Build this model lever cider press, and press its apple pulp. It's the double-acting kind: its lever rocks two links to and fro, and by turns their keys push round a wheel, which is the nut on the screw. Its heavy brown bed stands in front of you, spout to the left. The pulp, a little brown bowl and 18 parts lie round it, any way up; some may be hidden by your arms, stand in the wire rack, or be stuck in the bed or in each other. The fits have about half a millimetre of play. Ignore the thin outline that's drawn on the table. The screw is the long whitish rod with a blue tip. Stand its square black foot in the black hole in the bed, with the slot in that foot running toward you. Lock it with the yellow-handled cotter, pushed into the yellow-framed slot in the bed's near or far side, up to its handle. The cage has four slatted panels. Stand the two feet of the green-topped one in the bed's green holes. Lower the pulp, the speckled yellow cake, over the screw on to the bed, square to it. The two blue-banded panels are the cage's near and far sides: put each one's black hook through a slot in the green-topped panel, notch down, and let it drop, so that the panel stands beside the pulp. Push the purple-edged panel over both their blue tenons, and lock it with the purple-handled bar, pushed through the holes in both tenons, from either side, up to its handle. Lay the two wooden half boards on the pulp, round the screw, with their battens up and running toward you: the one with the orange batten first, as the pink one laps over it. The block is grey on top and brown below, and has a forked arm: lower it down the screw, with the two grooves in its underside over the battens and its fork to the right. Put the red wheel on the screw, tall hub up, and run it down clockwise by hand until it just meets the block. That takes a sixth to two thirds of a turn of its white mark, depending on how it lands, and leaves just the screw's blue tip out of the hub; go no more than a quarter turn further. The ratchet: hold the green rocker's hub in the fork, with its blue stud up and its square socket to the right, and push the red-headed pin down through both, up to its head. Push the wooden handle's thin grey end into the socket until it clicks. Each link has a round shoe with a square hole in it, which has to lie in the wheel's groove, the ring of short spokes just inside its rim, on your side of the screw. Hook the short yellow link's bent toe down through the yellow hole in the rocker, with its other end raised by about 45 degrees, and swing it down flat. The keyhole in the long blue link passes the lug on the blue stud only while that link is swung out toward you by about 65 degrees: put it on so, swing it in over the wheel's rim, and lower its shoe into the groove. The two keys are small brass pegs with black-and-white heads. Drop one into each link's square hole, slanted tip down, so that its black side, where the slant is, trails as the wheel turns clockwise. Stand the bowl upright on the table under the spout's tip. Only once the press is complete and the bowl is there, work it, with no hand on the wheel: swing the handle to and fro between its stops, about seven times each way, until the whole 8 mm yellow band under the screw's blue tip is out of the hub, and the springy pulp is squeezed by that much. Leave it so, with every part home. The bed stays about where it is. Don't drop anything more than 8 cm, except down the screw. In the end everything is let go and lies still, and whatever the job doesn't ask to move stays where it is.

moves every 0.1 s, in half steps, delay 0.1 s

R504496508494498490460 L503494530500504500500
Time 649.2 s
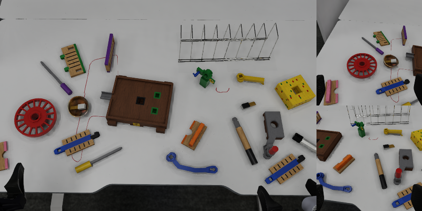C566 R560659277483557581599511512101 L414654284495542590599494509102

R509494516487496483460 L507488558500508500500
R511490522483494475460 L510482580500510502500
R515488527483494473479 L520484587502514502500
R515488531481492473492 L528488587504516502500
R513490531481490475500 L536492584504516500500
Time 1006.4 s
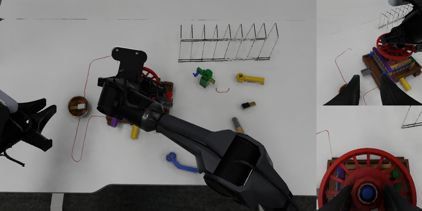C566 R481680349514583554598497481036 L436657321552545573583495444023

R498504502
R498504502
R498504502
R498504502
R500504502
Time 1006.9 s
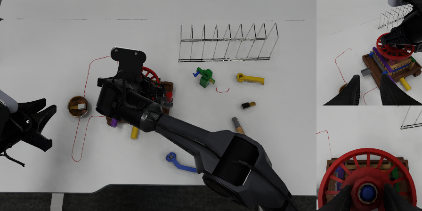C566 R481680349515582555598496481036 L436657321552545573583495444023

hold
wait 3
R500500500500500500534
R500496500500500500534
R502496500500500500527
R504494500500502500508
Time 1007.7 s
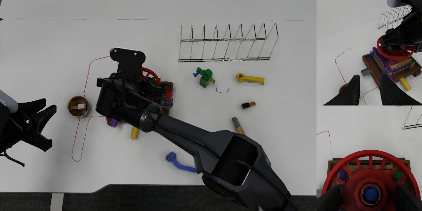C566 R480680350514582555598496481068 L436657321552545573583495444023

R506494500500486498500
R506494500500470498500
R506492500500456498500
R506484502502452498500
R506482502502452500500
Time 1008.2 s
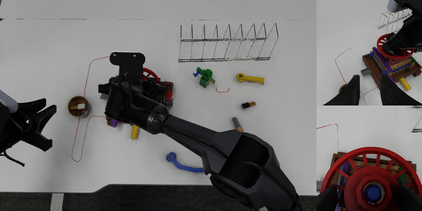C566 R480682349503582557600495502069 L436657321552545573583495444023

R504482500500452500500
R502484498500452500500
R502486498500450500500
R504486496500450500500
R504486496500450502500
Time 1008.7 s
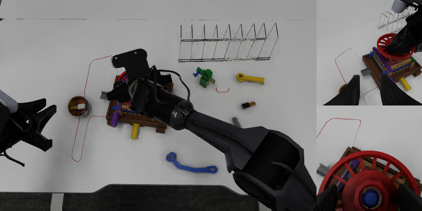C566 R480682349483582554593495537069 L436657321552545573583495444023

R502484496500452502500
R502484496500452502500
R500484496500452502500
R500484496502450502500
R500482494502450502500
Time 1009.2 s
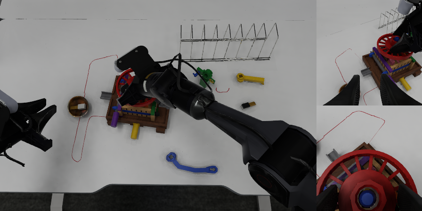C566 R480682348467583545577495564069 L436657321552545573583495444023

R500482494500450502500
R500480494500450502500
R500482492500450502500
R498488490498448502500
R497492488496448500500
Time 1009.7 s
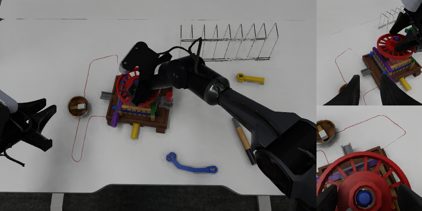C566 R481680348453582532550494586069 L436657321552545573583495444023

R495496486496446500500
R495496486496446502500
R495494486496462502500
R497492486496480504500
R497492486494492504500
